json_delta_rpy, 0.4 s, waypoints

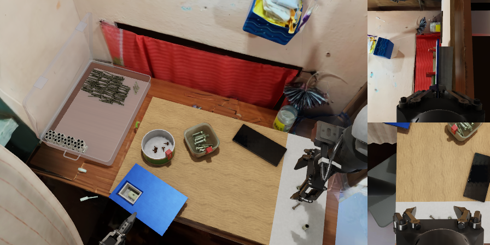R 288 -301 183, 9 15 -99, 84 -54 -1, 79. L 350 101 64, 65 -76 0, -1 0 -100, 4. Camera 123 27 896, 49 -14 -86, -27 -96 0

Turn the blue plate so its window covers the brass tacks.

{"right": {"position": {"x": 0.1, "y": -0.5, "z": -0.9}, "rotation": {"roll": 0.0, "pitch": -0.1, "yaw": 0.0}}, "left": {"position": {"x": 0.0, "y": 0.0, "z": 70.0}, "rotation": {"roll": -0.1, "pitch": -0.4, "yaw": 0.0}, "grip": 0.00}}
